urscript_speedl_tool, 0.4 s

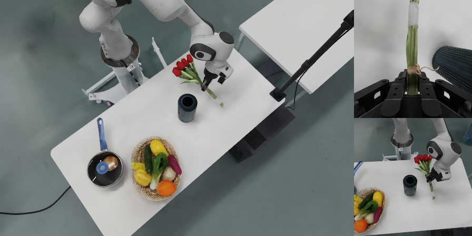R 144 1128 536, -17 96 -21, -55 -27 -79, 14. Camera 1251, 0 95 31, 100 0 0

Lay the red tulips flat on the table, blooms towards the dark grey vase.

speedl(in_tool([0.005, -0.068, -0.039, -0.02, 0.20, -0.70]), a=5)
rq_move(254)
